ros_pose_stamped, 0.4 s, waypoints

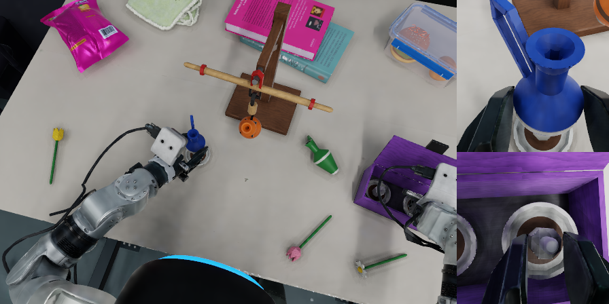R 323 -342 46, 45 -25 -86, -28 -95 13, 20. L 329 124 68, 83 -37 -40, -41 -91 0, 42. Camera 88 -9 693, 36 9 -93, 25 -97 0
right_pose: {position: {x: 0.3234, y: -0.3420, z: 0.0460}, orientation: {x: 0.957, y: -0.122, z: 0.246, w: 0.097}}
right_gripper: {position: 0.0198}
left_pose: {position: {x: 0.3286, y: 0.1245, z: 0.0676}, orientation: {x: 0.819, y: -0.177, z: 0.535, w: 0.113}}
left_gripper: {position: 0.0416}

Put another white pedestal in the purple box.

right_pose: {position: {x: 0.3221, y: -0.3452, z: 0.0304}, orientation: {x: 0.957, y: -0.120, z: 0.244, w: 0.100}}
right_gripper: {position: 0.0061}
left_pose: {position: {x: 0.3285, y: 0.1246, z: 0.0673}, orientation: {x: 0.819, y: -0.177, z: 0.534, w: 0.114}}
left_gripper: {position: 0.0277}
